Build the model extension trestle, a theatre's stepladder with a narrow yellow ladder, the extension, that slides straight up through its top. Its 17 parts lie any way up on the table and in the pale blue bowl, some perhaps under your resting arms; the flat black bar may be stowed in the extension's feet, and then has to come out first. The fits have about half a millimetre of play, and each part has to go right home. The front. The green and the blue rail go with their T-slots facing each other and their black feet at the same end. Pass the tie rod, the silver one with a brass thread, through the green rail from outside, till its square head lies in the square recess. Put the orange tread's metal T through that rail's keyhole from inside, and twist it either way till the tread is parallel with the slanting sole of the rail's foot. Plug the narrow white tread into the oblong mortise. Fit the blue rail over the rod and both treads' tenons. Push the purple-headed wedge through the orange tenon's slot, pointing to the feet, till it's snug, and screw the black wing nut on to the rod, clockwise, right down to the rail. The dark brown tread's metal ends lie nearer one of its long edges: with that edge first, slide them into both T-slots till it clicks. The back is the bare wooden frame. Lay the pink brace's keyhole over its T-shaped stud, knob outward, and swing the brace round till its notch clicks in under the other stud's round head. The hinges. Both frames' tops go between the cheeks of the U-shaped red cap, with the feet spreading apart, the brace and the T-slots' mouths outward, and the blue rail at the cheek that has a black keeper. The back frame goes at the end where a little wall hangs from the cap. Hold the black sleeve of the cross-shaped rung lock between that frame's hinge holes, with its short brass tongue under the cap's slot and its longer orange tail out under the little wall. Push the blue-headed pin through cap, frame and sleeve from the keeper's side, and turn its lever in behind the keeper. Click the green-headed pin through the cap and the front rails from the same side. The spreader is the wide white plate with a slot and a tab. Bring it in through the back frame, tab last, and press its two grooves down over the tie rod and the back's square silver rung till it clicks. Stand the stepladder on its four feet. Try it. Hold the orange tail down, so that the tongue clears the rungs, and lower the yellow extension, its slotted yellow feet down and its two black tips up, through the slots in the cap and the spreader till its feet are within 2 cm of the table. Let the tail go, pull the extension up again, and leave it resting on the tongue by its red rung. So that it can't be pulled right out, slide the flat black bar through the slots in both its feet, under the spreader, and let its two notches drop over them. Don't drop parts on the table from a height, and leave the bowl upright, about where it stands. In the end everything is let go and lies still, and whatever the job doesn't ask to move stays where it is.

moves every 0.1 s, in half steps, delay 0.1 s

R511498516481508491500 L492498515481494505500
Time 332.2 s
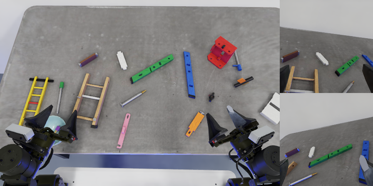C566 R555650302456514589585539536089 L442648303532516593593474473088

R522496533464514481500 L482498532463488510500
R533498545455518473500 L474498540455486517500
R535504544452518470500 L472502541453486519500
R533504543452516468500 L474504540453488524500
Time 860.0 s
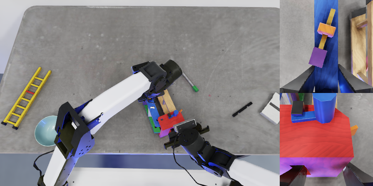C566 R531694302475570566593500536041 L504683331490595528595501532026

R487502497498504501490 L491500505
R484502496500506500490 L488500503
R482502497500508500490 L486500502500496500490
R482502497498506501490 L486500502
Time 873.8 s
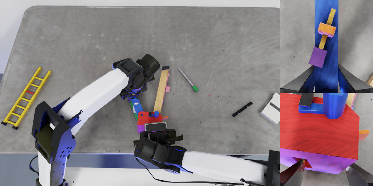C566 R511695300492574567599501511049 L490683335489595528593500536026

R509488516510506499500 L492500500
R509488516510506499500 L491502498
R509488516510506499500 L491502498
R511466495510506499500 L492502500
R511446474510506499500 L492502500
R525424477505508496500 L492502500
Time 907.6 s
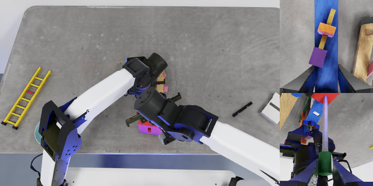C566 R501649311470578556411500454015 L499683337500595531600498508026

R510520491495500491490 L492502494
R512522490493500491490 L492502494
R514526490493500490490 L494502493
R513528488491500490490 L494502493
R515532487490500488490 L494502493
R517534485490500488490 L494502493
R517536485490498486490 L494502493
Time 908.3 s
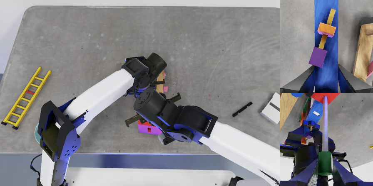C566 R501649311470577556411500454015 L499683337500595531600498508026

R519540484490498486490 L494502493
R518542483487498485490 L494502493
R518544483487498483490 L494502493
R520548482487498483490 L495502495
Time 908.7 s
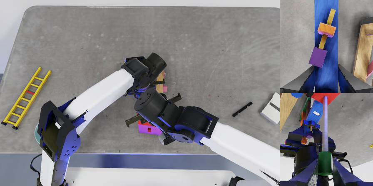C566 R501649311470577556411499454015 L499683337500595531600497509026

R521550480484498481490 L495502495
R523552479484498481490 L496502495
R523552479484498480490 L496502493
R523550479484498481490 L496502493
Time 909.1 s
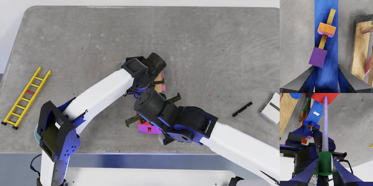C566 R500649311470577556411499454015 L499683337499595532600498509026

R525548478484498481490 L496502493
R524530481489498484490 L495502495
R521520486492500488490 L491502498
R520518488493500490490 L490500501
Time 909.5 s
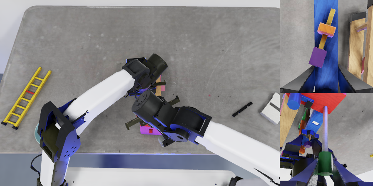C566 R501654310473581553412501453016 L500683335501595530600497508026

R520518488493500490490 L488500501
R520518488493500490490 L490502501
R520518488493500490490 L490502501
R520518488493500490490 L488500501
R518518489495498489490 L488500501
R518516489495498489490 L488500501
R514514492495500491490 L488500501
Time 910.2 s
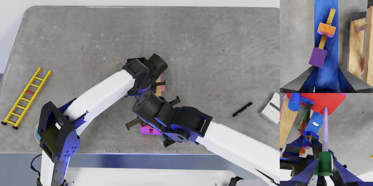C566 R501655309473581552412501453016 L500683335501595530600497508026

R515512494497500490490 L488502501
R513512496497500490490 L488500501
R513512496497500490490 L490500501
R513512496498500492490 L490502501
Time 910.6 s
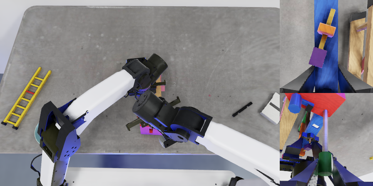C566 R501655309474582551412501453016 L500683335501595530600497508026

R513512496498500492490 L488500501
R513512496498500492490 L490500501
R513512496498500492490 L490500501
R513512496498500492490 L488500501
R512512497498500492490 L488502501
R512512497498500492490 L490502501
R512512497498500492490 L490500501
R512512497498500492490 L488500501
R512512497498500492490 L490500501
R512510497498500492490 L490502501
R508510498498500494490 L490502501
R504508501 L490502503500500506490
R501506504499500496490 L492500502500500508490
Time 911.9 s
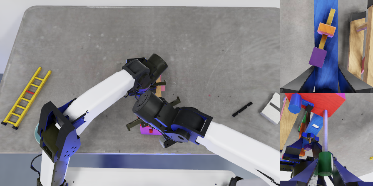C566 R502655309474582551412501453016 L500683335501595530600497508026

R499504504499500498490 L492500502498500509490
R495502505501500502490 L492500502500500508490
R492494508 L492500502502500506490
R492492508 L490502503502500506490
